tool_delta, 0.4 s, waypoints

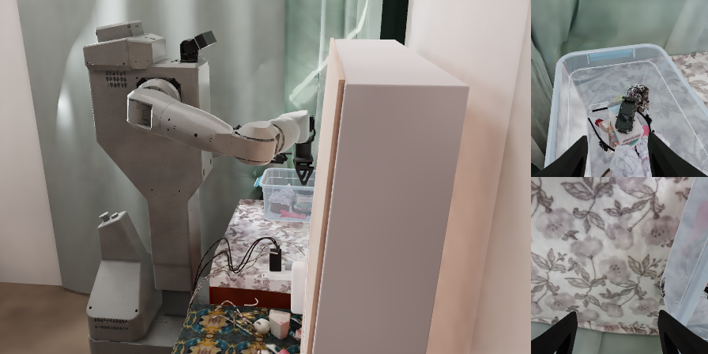R 138 642 1739, 1 100 -1, 0 1 100, 61. L 72 646 1978, 86 40 -32, -35 -1 -94, 47. Camera 873, 0 34 94, 100 0 0

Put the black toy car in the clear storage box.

done
